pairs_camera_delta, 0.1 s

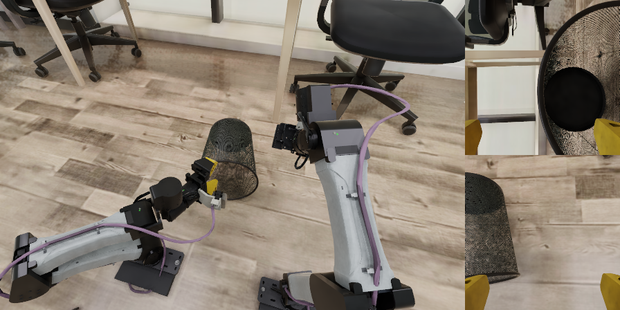R 175 -34 595, 10 -3 99, 97 22 -9, 77. L -58 57 682, 63 -50 60, -3 75 66, 80. Camera 810, 0 -63 -78

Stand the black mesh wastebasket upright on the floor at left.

R: position x=+3 y=-4 z=-11 rotation rx=+1.9 ry=+1.3 rz=+0.8 grip=-1 | L: position x=-1 y=-6 z=-2 rotation rx=+1.5 ry=-0.7 rz=-1.4 grip=-1
